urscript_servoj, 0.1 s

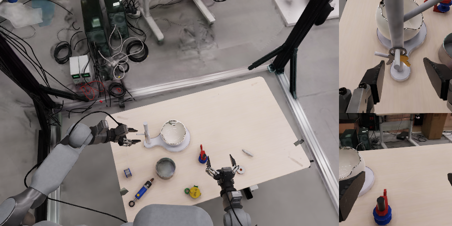R joints -101 76 35 127 12 -11 -4, 422 -213 186, 95 13 -27, 14 -99 2, 100. L joints 34 -31 9 -94 -33 23 50, 502 171 159, 30 -69 -66, -92 -40 0, 49. Camera 35 15 1315, 46 1 -89, 6 -100 2
servoj([-1.7672, 1.3292, 0.6024, 2.2191, 0.2061, -0.1879, -0.0671]) # right
rq_move(0) # right
servoj([0.5857, -0.5412, 0.1492, -1.6368, -0.5767, 0.3943, 0.8812]) # left
rq_move(130) # left

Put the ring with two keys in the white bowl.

servoj([0.5212, -0.5794, 0.1842, -1.5695, -0.5299, 0.3686, 0.9566]) # left
rq_move(132) # left
